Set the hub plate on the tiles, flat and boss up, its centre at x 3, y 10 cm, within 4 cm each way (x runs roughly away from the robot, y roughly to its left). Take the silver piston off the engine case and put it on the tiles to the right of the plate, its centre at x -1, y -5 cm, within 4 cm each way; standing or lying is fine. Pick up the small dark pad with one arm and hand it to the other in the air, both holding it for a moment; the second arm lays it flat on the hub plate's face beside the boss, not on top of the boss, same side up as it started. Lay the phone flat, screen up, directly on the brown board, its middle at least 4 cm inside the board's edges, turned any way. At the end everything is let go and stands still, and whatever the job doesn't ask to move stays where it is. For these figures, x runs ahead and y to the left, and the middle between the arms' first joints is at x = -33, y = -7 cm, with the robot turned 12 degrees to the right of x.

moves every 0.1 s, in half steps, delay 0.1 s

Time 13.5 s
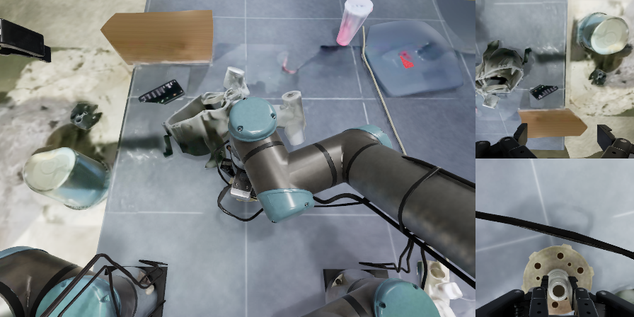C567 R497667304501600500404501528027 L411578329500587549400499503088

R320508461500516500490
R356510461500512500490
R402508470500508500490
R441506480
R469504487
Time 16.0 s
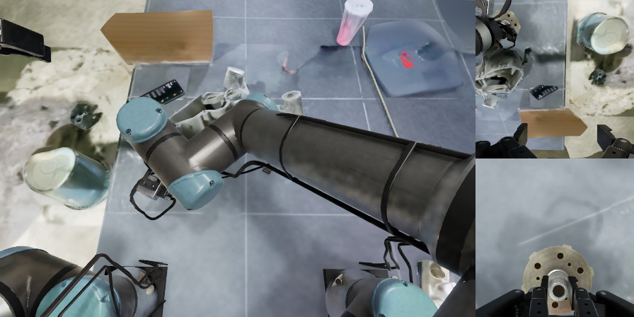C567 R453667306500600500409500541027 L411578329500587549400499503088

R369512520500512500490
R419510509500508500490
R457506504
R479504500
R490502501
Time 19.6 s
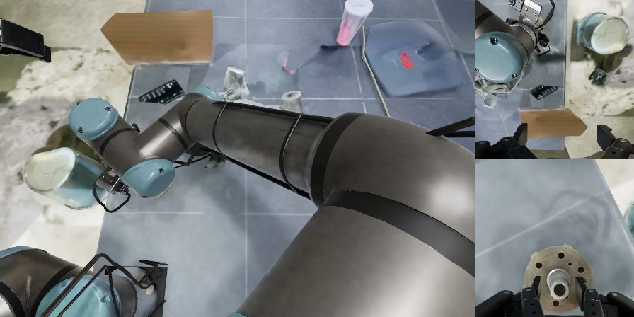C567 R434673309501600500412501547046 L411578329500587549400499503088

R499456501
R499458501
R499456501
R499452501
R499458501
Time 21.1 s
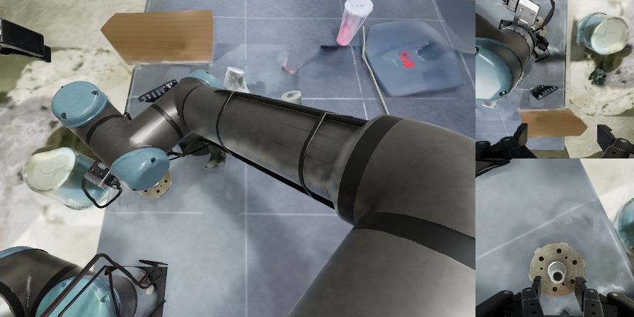C567 R433663309500600500412500547046 L411578329500587549400499503088

hold
R515502505
R559504514
R622508524
R689514525
R741520518
R701518509
R714526494
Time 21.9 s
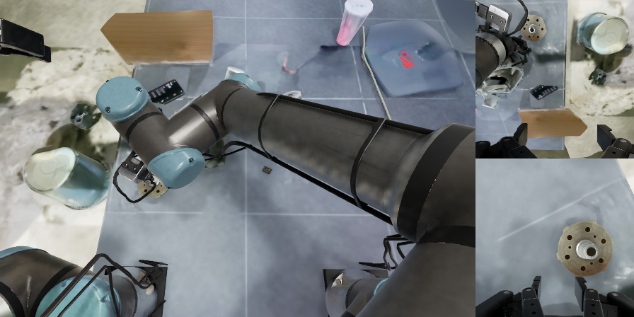C567 R453664312500600500412500547046 L411578329500587549400499503088

R709532476
R701536465
R666532462
R613524470
R567516479
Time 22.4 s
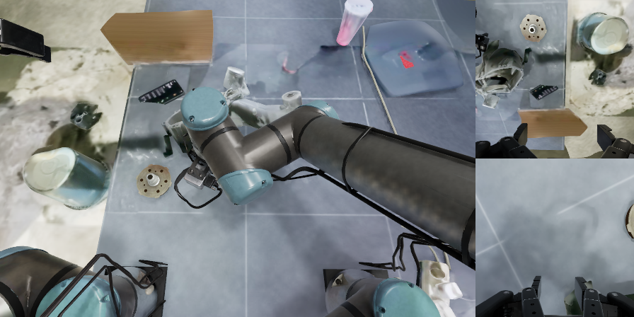C567 R482668310500600500412500547046 L411578329500587549400499503088

R536510489
R519506494
R510504496
R504502499
hold
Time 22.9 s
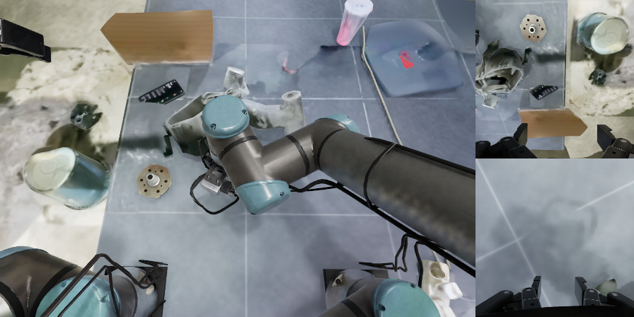C567 R489669307500600500412500547046 L411578329500587549400499503088

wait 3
R528510518
R594534547
R663556568
R681562564
R647550547
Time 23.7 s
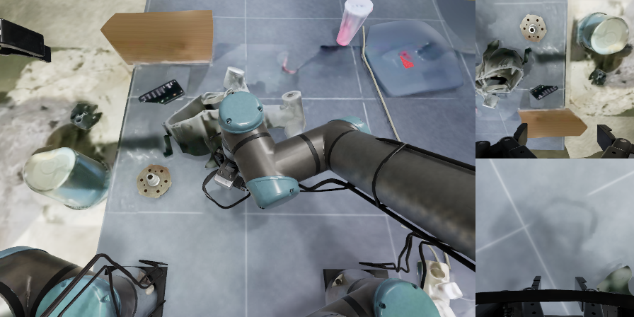C567 R498673312500600500412500547046 L411578329500587549400499503088

R598534527
R555520512
R528510504
R511504500
hold
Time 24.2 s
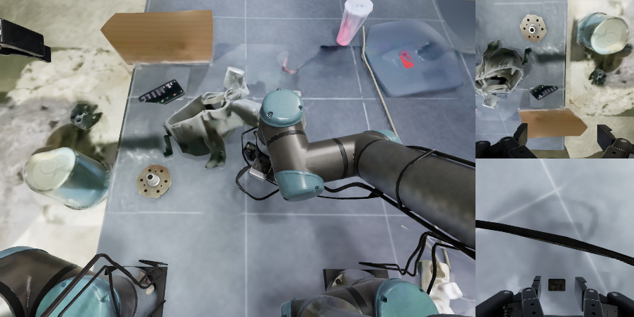C567 R514678317500600500412500547046 L411578329500587549400499503088

R493498498
R490496498
R490496498
R490496498
R493496501
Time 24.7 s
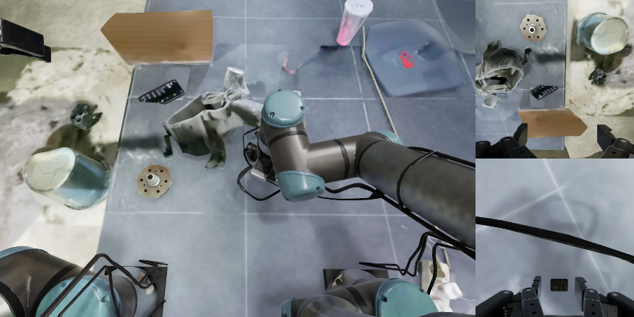C567 R514678317500600500412500547046 L411578329500587549400499503088

R496498501
hold
hold
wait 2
R503512500500500500493
R503522500500498500493
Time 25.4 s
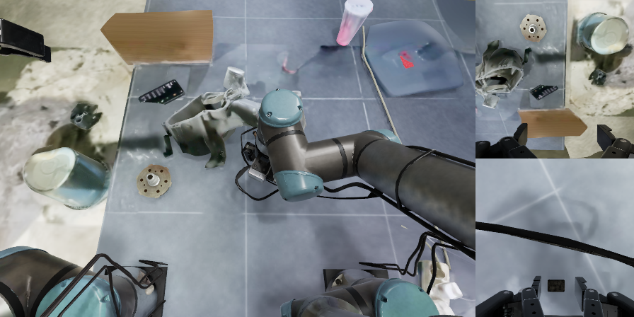C567 R513678317500600500412500547046 L411578329500587549400499503088

R504532499499498501493
R503538497
R503534497
R500530497
R500526497
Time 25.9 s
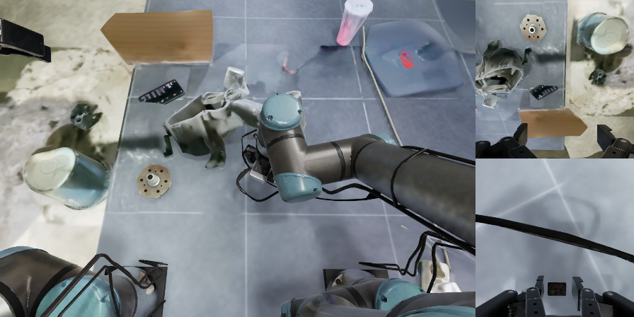C567 R513681317500600500411500546039 L411578329500587549400499503088

R500518497
R501512499
R501506499499500499461
R501504499499500499461
R501502499499500499461
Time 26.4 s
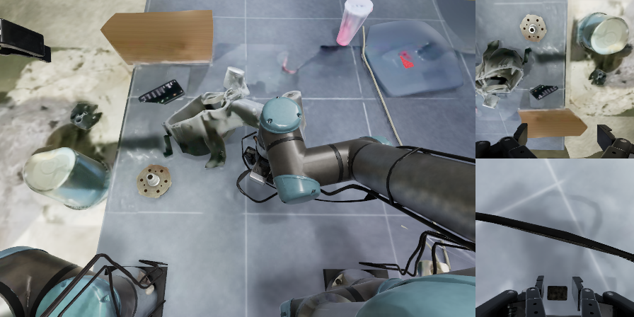C567 R514684317500600500411500546039 L411578329500587549400499503088

hold
R499502499500500500472
R499502499500500500476
R499502499500500500476
R499502499500500500476
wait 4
R500490497
R500478497
R500466497
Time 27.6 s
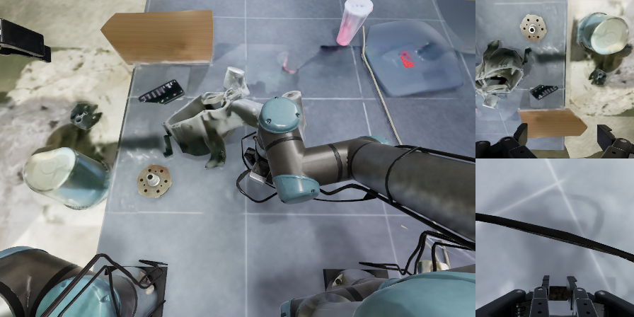C567 R514684317500600500411500546025 L411578329500587549400499503088

R499458501
R499454501
R499452501
R499462501
R499474501
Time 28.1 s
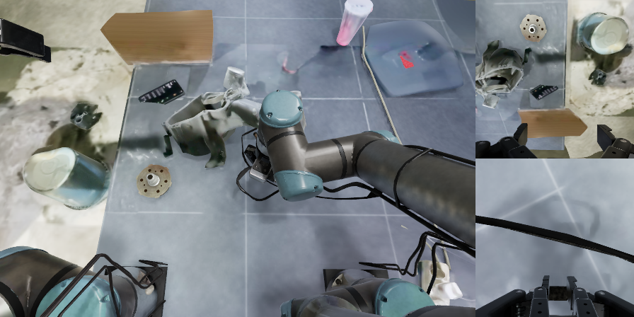C567 R514679317500600499411501546025 L411578329500587549400499503088

R499484501
R499490501
R499494501
hold
hold
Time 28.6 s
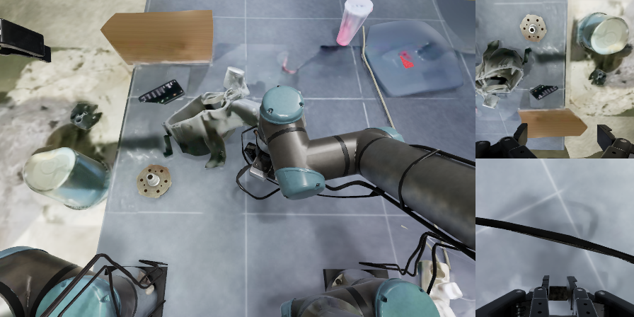C567 R514676317500600499411501546025 L411578329500587549400499503088

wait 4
R484498501503492500490
R436490501507468502490
R370480497513438502490
R301470484517406504490
R254462462521388505490
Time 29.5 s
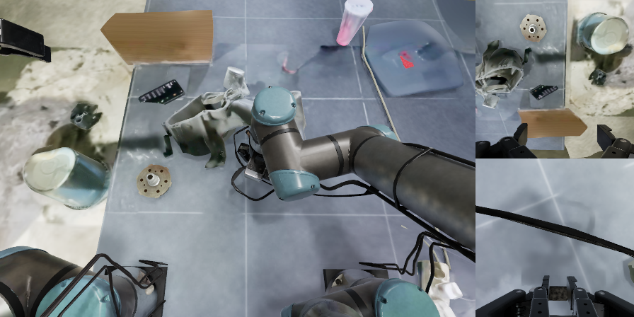C567 R507675317499600502407499536025 L411578329500587549400499503088

R295470463517408504490
R300470447517412504490
R342478449514430503490
R388484461510450502490
R429492473506468500490
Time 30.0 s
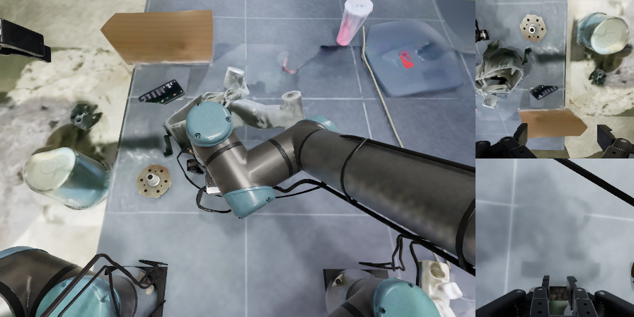C567 R476670311494599510401495488025 L411578329500587549400499503088

R462496486503484500490
R482500492501492499490
R492500497
hold
hold
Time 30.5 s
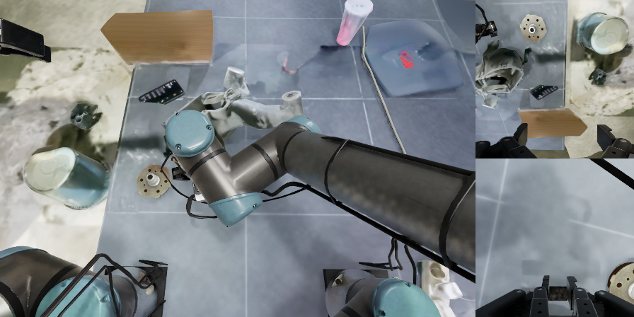C567 R469669309493599511403496478025 L411578329500587549400499503088

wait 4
R490498504501496501490
R458492514503480503490
R413482526507460505490
R360474536513436505490
R317468540515416505490
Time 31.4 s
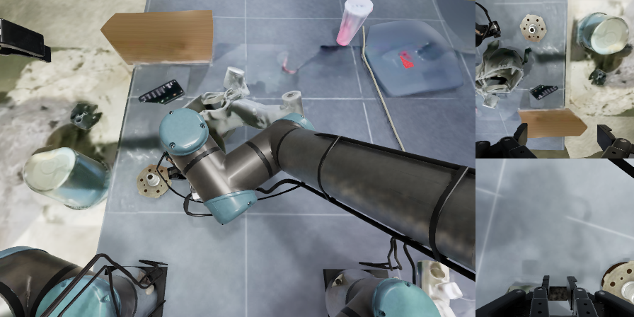C567 R465668310492599512405496470025 L411578329500587549400499503088

R287464538518404505490
R281466527520402507490
R295472517518412505490
R337480506515430505490
R390486501511454503490
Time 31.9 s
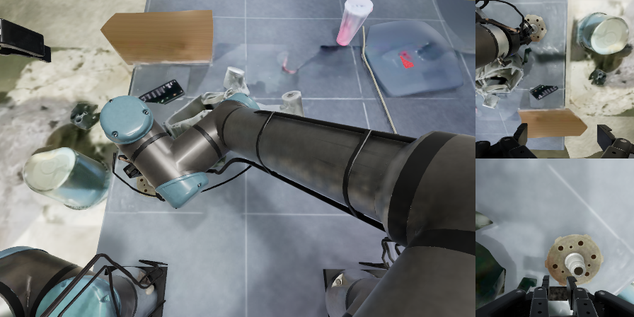C567 R436663316483597515428498431025 L411578329500587549400499503088

R434492499507472502490
R465496500504486502490
R482498501501492501490
R492498500
R494498500
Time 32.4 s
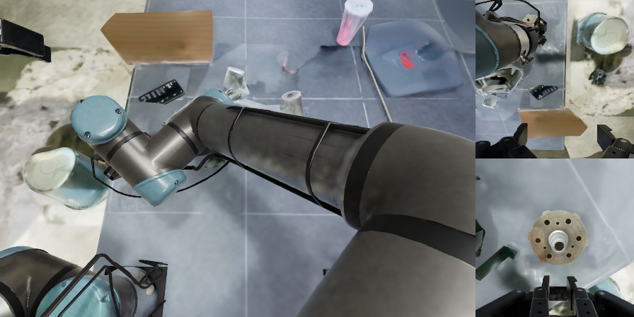C567 R425662316480597515440500420025 L411578329500587549400499503088

hold
hold
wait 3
L501508501497500500500
L504528504486498499500
L507562507470498497500
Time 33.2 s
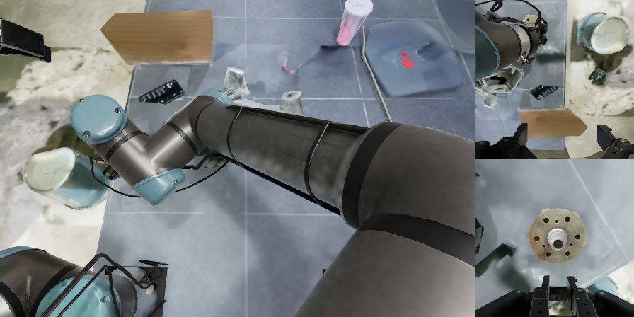C567 R424662316479597515441500420025 L411578329500587549400499503088

L511602509452494495500
L512640508434492490500
L514672501416486485500
L513696491400480477500
L514710479388472470500
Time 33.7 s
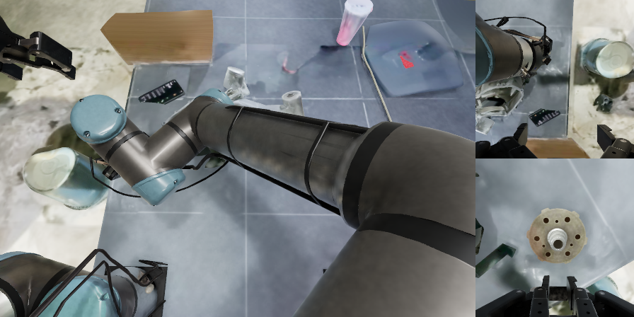C567 R424662316479597515440500420025 L412595330502597524400502499088

L511714468380464461500
L512708459375454455500
L512696454372446449500
L512678457375438446500
L513660464379432445500
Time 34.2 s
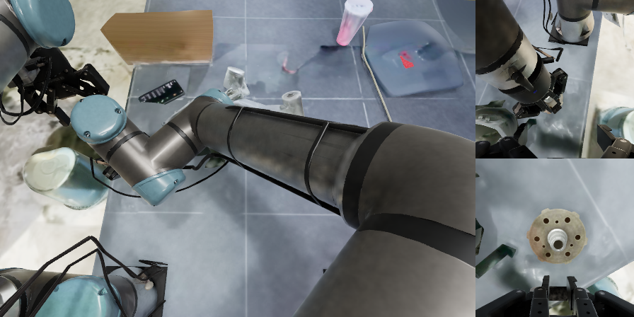C567 R424662316479597515440500420025 L414627325523591465404514475088

L510642475386428447500
L506626486395428450500
L503610497404432455500
L500596506418438461500
L497578508433448469500
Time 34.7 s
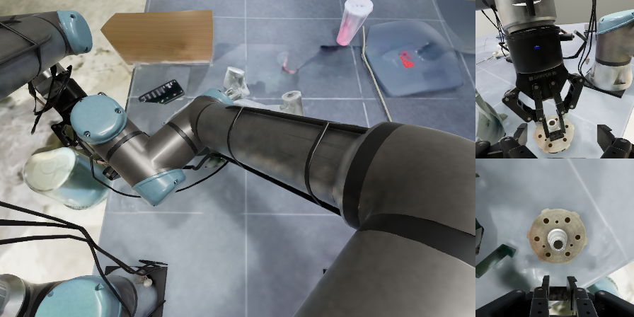C567 R424662316479597515440500420025 L416648321561549438425511435088

L497558508453460478500
L497538508469474487500
L498522504482486492500
L498512504492492497500
L500506503496496498500
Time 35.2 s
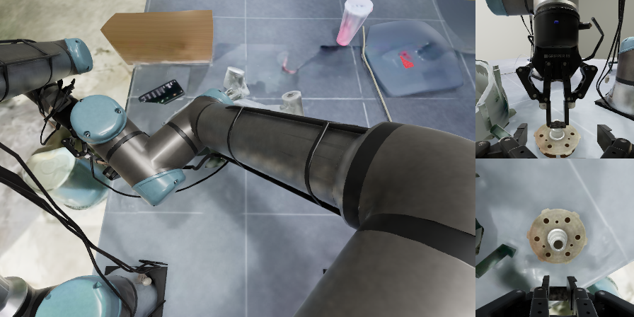C567 R425662316479597515440500420025 L415656322577527442439501421088

hold
hold
hold
hold
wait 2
L504502496500500500460
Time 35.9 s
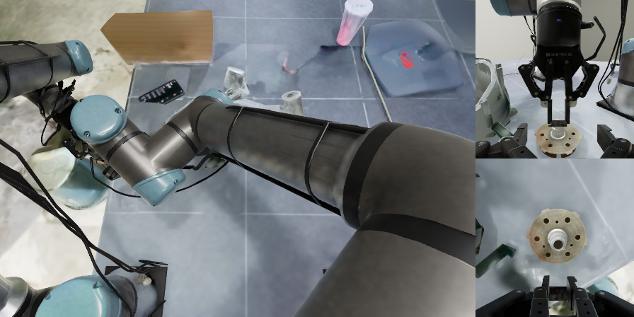C567 R425662316479597515440500420025 L415657323578526443440500420088

L510504493500500500460
L516504491500500500460
L516504491
L516504491500500500463
L516504491500500500478
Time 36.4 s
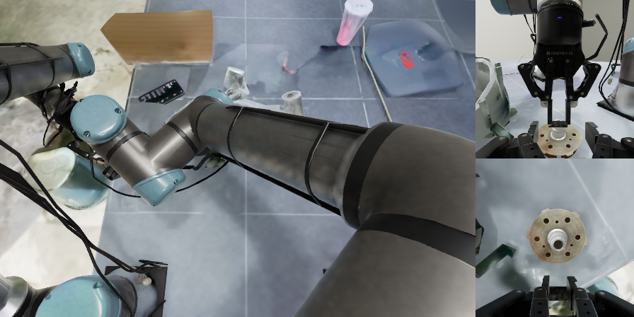C567 R424662316479597515440500420025 L417657322578526443441500420056

L516504491500500500491
L515502489500500500493
L513502491
L513502491
L512502492
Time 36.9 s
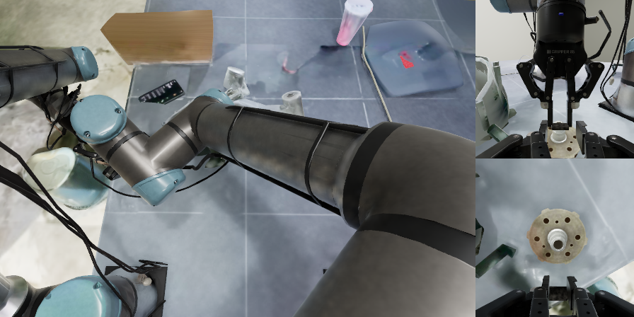C567 R424662316479597515440500420025 L419658321578525443441500419040

L512502492
L510502493
L510500493
L509500495
L507500493
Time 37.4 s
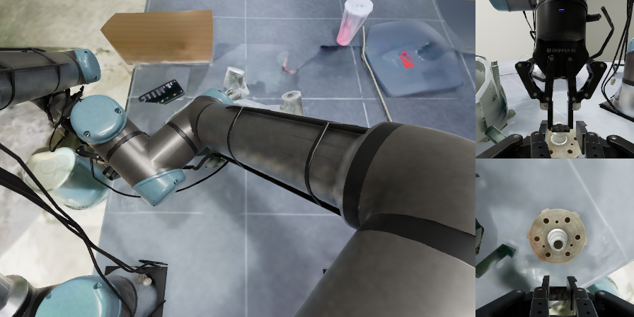C567 R424662316479597515440500420025 L420659320578525443441499419040

L507500493
L507500493
L506500495
L506500495
L506500495
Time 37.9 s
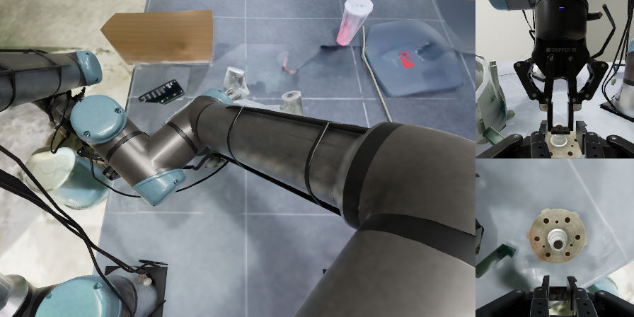C567 R424662316479597515440500420025 L421659319578525443441499419040

L507500496
L507500496
L506500497
L504500496
L504500496501502501460
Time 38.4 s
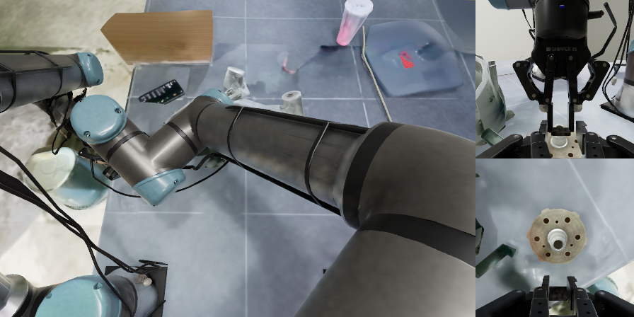C567 R424662316479597515440500420025 L422659318578525443441499419040

L503500497501502501460
L503500497501502501460
hold
L499500499500500500470
L499500499500500500475
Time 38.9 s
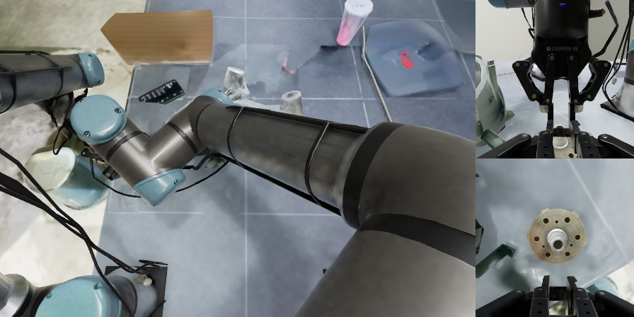C567 R424662316479597515440500420025 L422659318577526442440500420025

L499500499499500499475
L499500499499500499475
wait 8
R500500500501500499524
R500500500501500499524
R500500500501500499524
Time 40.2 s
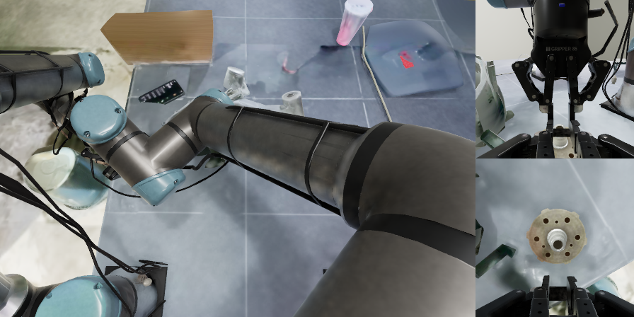C567 R424662316479597515440500420025 L422659318577526442440500420025

R500500500500500500524
R500500500500500500521
R500502500500500500506
hold
hold
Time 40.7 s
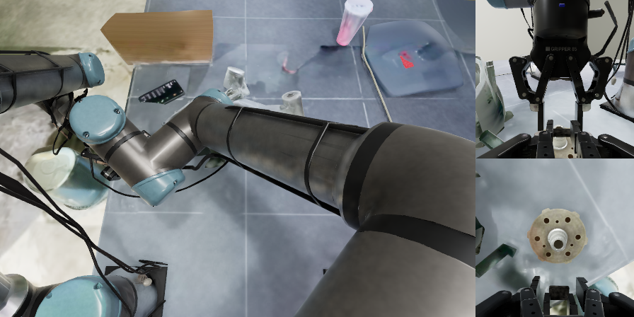C567 R424662316479597515440500420048 L422659318577526442440500420025

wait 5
R501490499 L506510497
R501478499 L509520495
R501468499500500500506 L512530492
R503458500500500500506 L515538489
R503454503500500500509 L516542488
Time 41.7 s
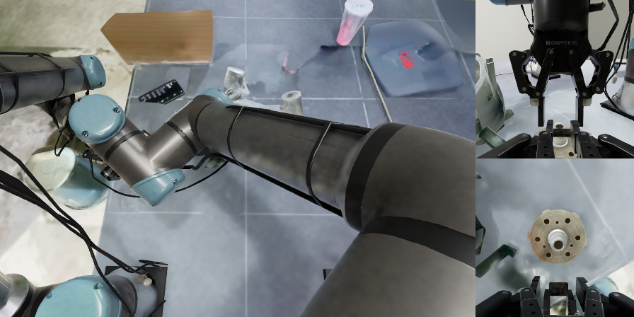C567 R425661316480597515440500420048 L423661318578526442440500420025

R506452503500500500509 L516544488
R507452505500500500508 L518544487
R510450505501500501506 L518544487
R510450505501500501507 L518544487
R511450503501500501506 L518544487
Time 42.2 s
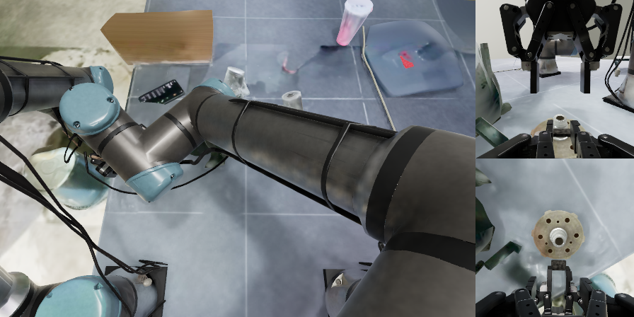C567 R426655316480597515440500420058 L425667316578526442440500420025

R513450505501500501507 L512540489
R515452505500500500506 L509534492
R518452505500500500507 L506528495
R520452507500500500506 L503522497
R521450505500500500507 L503516497
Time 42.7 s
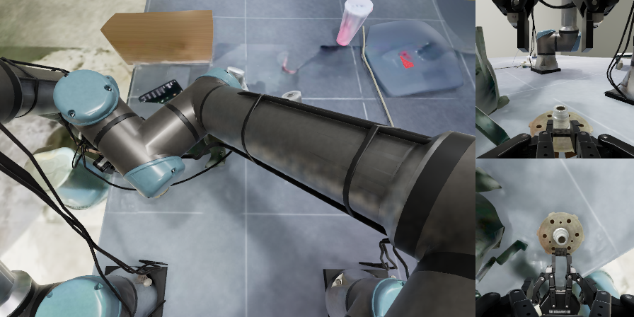C567 R428648316480597515440500420066 L427673315578526442440500420025

R522450507501500501506 L501512499
R518460505 L501508499
R518462505500500503506 L500506497500500500517
R520462507 L500504497500500500517
R517470504 L500502497500500500517
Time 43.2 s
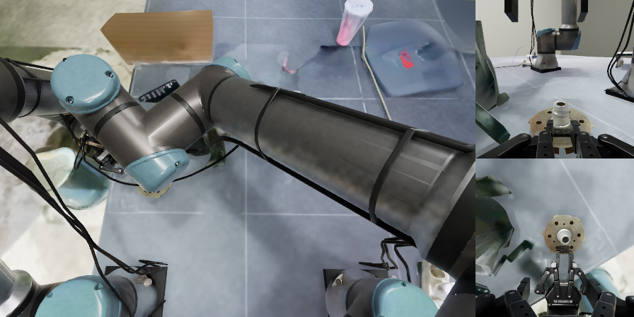C567 R431642317480597516440500420072 L427674315578526442440500420025

R520468504500500500506 L499492499507500510528
R522466504 L499482501513500520527
R520470504 L499478501515500522513
R522466507500500500507 L496472504520500528523
R525464507 L494468505521500529515
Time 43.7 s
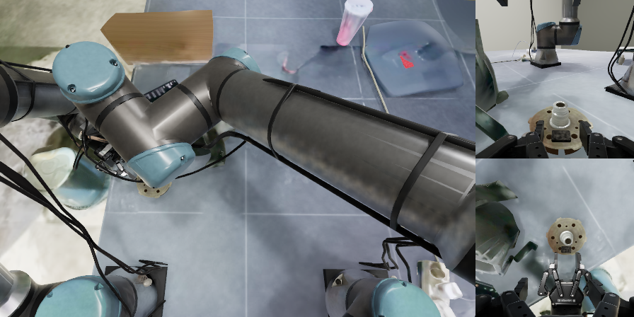C567 R434638317480597515440500420078 L427673315576532444441499420051

R520468507 L493472507520500525512
R522466507500500500507 L488470508523500528523
R525464507 L487468509523500531515
R522466507 L487470509520500528511
R525466507501500501506 L484468512521500529523
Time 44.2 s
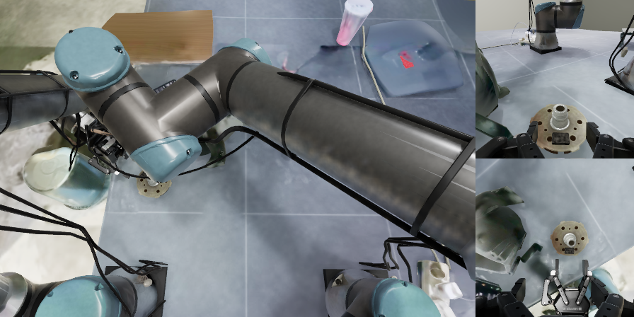C567 R437634318480597515440500420083 L425669316570549448441500419068

R528464507 L481468515523500531515
R527468505 L481470515520500528511
R520476504 L485476511516500521511
R513484502 L491484508511500515500
R507490502 L494490505507500507500
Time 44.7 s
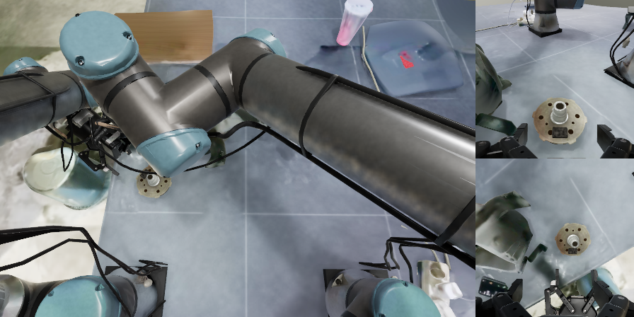C567 R441629319479597516440500420088 L423665317562563454441499419087

R504492502 L497494503
R503494500 L499496501
R503496500
hold
hold
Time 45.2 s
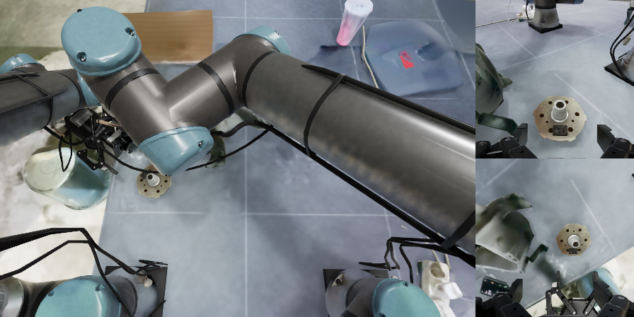C567 R442628319479597516440500420088 L422664318561566455441500419087

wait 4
R510508534496512498500
R544530622489540494500
R606562737478578488500
R599558721479572489500
R667588795472600485500
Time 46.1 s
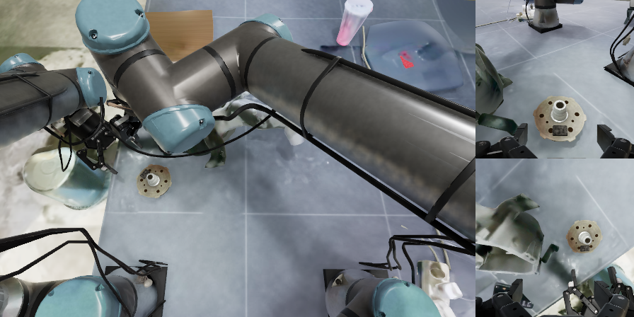C567 R446631331483598514430498429088 L422664318561566455441500419087

R638570724478578488500
R608554665483558491500
R659574697479574489500
R627558650485556492500
R676578683481574488500
